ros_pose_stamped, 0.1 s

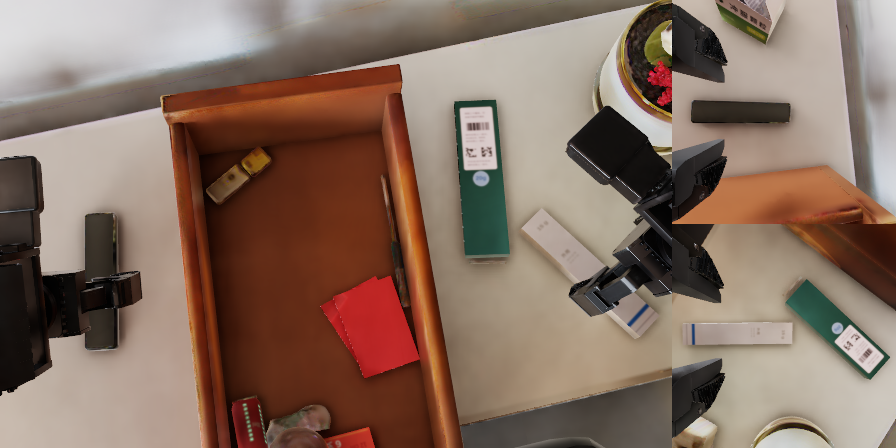R 293 -272 85, 11 7 -99, 52 -85 0, 63. L 392 256 84, 29 -5 -95, -15 -99 1, 64. Camera 165 44 976, 25 -6 -97, -23 -97 0
right_pose: {position: {x: 0.2926, y: -0.2718, z: 0.0845}, orientation: {x: -0.961, y: -0.271, z: -0.062, w: 0.018}}
right_gripper: {position: 0.0628}
left_pose: {position: {x: 0.3920, y: 0.2561, z: 0.0836}, orientation: {x: 0.986, y: -0.073, z: 0.151, w: 0.015}}
left_gripper: {position: 0.0641}

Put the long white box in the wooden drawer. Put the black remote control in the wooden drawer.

right_pose: {position: {x: 0.2937, y: -0.2729, z: 0.0773}, orientation: {x: -0.960, y: -0.274, z: -0.052, w: 0.016}}
right_gripper: {position: 0.0621}
left_pose: {position: {x: 0.3941, y: 0.2562, z: 0.0767}, orientation: {x: 0.987, y: -0.075, z: 0.142, w: 0.011}}
left_gripper: {position: 0.0629}
